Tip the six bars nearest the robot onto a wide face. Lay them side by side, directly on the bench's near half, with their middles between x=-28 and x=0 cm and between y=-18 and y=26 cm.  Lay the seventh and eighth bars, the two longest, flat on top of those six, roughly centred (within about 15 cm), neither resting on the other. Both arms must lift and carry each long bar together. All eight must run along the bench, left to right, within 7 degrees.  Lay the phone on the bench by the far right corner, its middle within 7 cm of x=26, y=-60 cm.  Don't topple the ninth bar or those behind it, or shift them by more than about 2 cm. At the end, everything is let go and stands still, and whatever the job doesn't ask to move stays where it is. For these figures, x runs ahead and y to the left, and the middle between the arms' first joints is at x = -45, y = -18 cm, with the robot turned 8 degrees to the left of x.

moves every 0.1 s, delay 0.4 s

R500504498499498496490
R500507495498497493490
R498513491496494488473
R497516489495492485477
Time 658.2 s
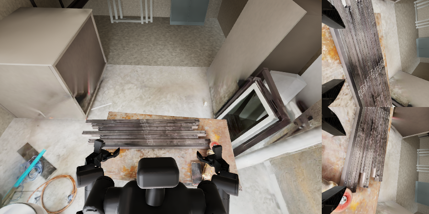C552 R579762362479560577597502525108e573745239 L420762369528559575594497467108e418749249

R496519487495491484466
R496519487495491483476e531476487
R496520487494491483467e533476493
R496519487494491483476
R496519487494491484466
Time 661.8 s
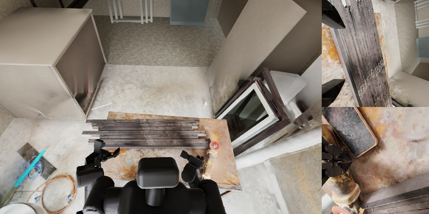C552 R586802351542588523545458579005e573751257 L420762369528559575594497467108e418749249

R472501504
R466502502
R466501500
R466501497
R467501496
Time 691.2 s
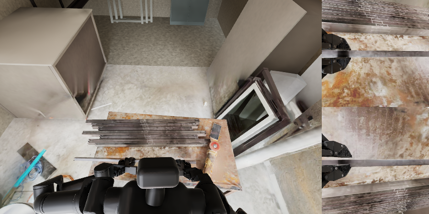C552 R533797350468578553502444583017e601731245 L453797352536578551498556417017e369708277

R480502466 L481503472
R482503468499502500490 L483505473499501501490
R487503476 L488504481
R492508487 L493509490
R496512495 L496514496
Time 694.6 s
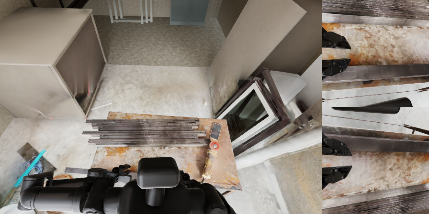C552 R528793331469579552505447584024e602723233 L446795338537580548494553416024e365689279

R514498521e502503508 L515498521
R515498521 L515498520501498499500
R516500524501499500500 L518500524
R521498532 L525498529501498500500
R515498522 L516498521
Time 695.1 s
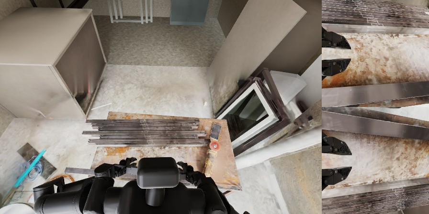C552 R536791344468578553504445583029e606724241 L457793351537579549495555416024e371711276

R514498521501499499508 L517498519
R516500524500498500508 L519499524501499500500
R522498532501499499506 L524498530
R515498522 L515499520
R514498521501499499500 L514498520501499500500
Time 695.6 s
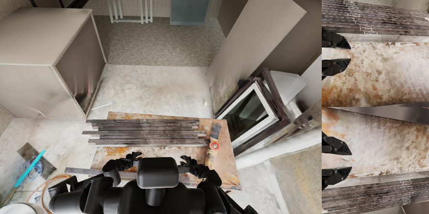C552 R543790354468578554503444583029e608725246 L465793361536578551497555417024e378724279

R514499523 L518499523
R519498527502499500500 L521498525501499499500
R514497522 L515499520
R513499517501500499507 L511500515500498500500
R509498514500500499507 L510499513
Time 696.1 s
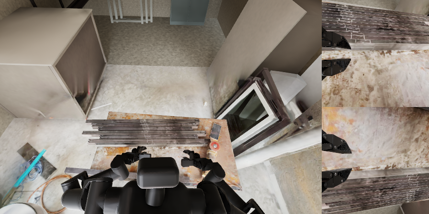C552 R550790365466578553501444583037e610725253 L474793373535578552498556417024e389734288

R507500511500500500505 L509499511
R505499509 L506499509
R504500507 L505500507
R503500506 L504500506
R503500505 L504500505
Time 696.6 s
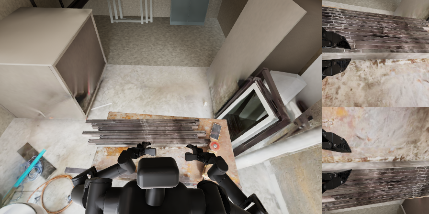C552 R555790373466577553500443582041e611726259 L481793381535577553500556417024e397739295

R503500504 L504500505
R503500504 L504499505
R503500504500499500500 L503500505
R502500503 L502500503
hold
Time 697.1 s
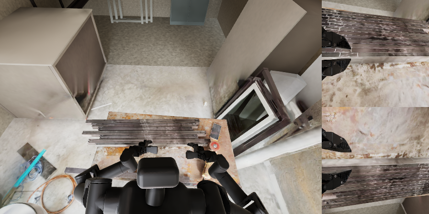C552 R558790377466577554500443582043e611726261 L484793384534577553500557418024e400740298

hold
hold
hold
R500507504 L500508499
R500513507 L500516498
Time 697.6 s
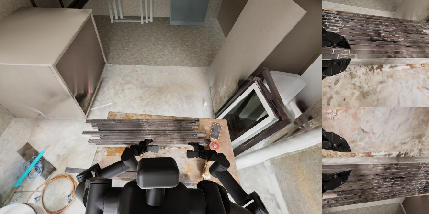C552 R558790378466577554500443582043e611726263 L485793386534577553500557418024e401740299

R500515508 L499519497
R499515508 L499517497
R499509505 L499513497
R500502502 L499511495
L499509494
L499510492
L498510488
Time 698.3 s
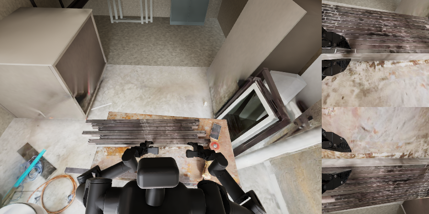C552 R558796381466577553499443582043e609729265 L485799385534577553500557418024e402741297

L498510485
L498510483
L498510484
L498510484
L498510487
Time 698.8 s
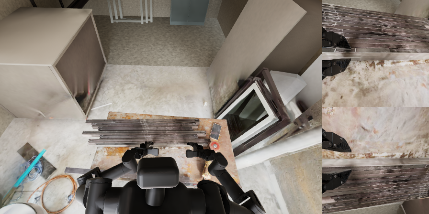C552 R558796381465577553499443582043e609729266 L486799385535576555500559419024e402742296

L498509487
L498509486
L498509485
L498509488
L498509490
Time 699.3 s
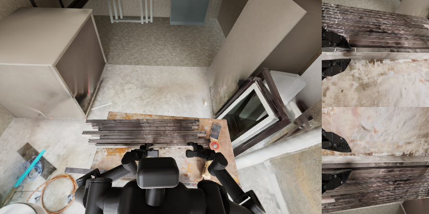C552 R558796382466577554500443582043e609729266 L486799382535576555501559419024e401742294

L498509491
L498509491
L498509492
L498509492
L498509492
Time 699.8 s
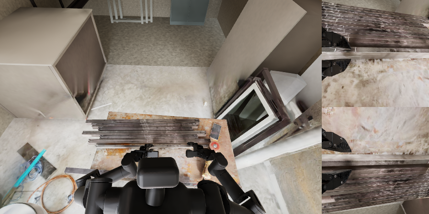C552 R558796382466577554500443582043e609729266 L486799380535576555500559419025e401742293

L498509493
L499509493
L498509493
L498509493
L498509493
L498509493
L498509493
L498510492
L499511491
L498511489
L498510488
L498510488
L498511490
L498511491
L498510491
L498510491
L498511491
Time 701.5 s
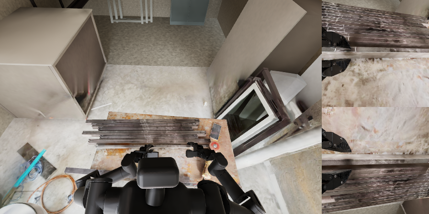C552 R558796382466577554500443582043e609729266 L486799379535575556501559419025e400742292

L498511491
L498510491
L498510491
L498511491
L498511491
L498510491
L498510491
R500507498 L498511489
R500514497 L498511486
R499516498 L498511485
R498513501 L498510486
R499506501500500500489 L498510488
R499503497500500500489 L498510490
R499503497500500500467 L498502493498499501515
R500502498500500500472 L497494497498499501515
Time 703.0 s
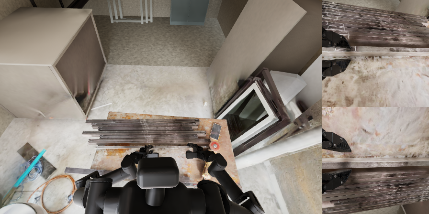C552 R559800381466577554499443582043e608730265 L486799377535575555501559419025e400742291

R500501499500500500481 L500486508501500500511
R500501499499500501487 L500486515
R500501500499500500486 L499496515
R500501500500500500486 L500504514
L499507512
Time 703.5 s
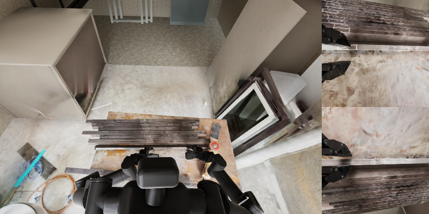C552 R559802381466577554499442582021e608730265 L485801373534578552500555417035e400742290

L499505511
L499501508502499500485
L500498505501499500485
R500501498 L500497504501500500472
R500501496 L500499502500500500479
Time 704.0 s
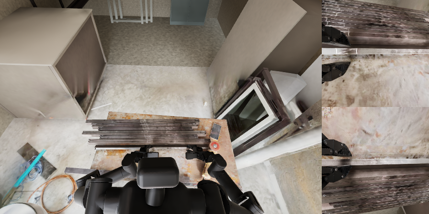C552 R559802381466577554499442582022e608730265 L485802378534578552500556417038e401742293

R500500496 L500500499500500499486
R499499497 L500500499500500500488
R499496497 L499497498499500500488
R499493498 L499494498499500500488
R499489498 L499490498
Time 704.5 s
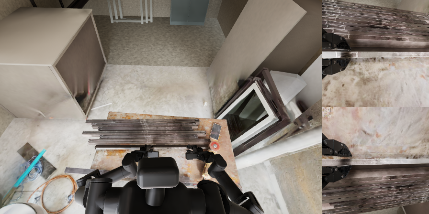C552 R559802380466577554499442581022e608730265 L485801380534577554500557418020e401742293

R500487498 L500487498
R501491499 L501490500
R501495501 L501494502
R501497502 L501495503
R501497502 L501495504
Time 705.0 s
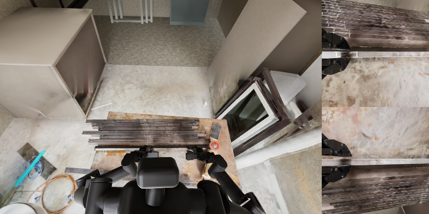C552 R558800378466577553499443582021e609729264 L485800377534578552500556417020e400742293

R501497502 L501495504
R501497502 L501495503
R501498502 L501496503
R501498502 L501496503
R501498502 L501496503
R501498502 L501496503
R501498502 L501496503
R501498502 L501496503
L501497503
L501497502
L500498501
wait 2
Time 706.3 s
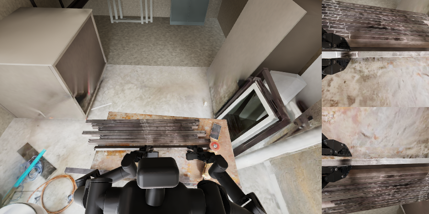C552 R558798378465577554499443582021e609728263 L485799377534578553500556417020e400742293

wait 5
R500502500499500500514 L500501501
R500502501499500500511 L500502501
R499505503500500500511 L500502500
R496507502500499501505
R496507502 L500501501
R497506502
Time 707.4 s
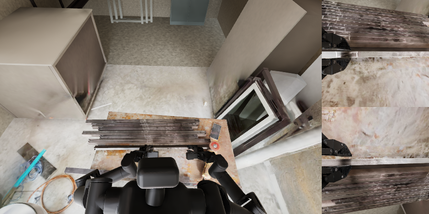C552 R559798379466577554500443582025e609728264 L485798378534578553500557418020e400742293

R496505501
R496505499500499500474
R496504497500499500474
R496503496499499500481
R497502497499499500490 L500502498500500500491
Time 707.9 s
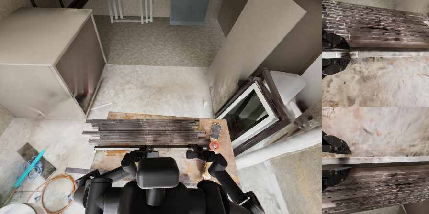C552 R560800381466577554500443582033e608729265 L485799378534578553500557418020e400742293

R497502497500499501490 L500502498500500500491
R496502497500499501490 L500501498500500500491
R496502497 L500501498
R497502497 L500501498
R497502497 L500501499
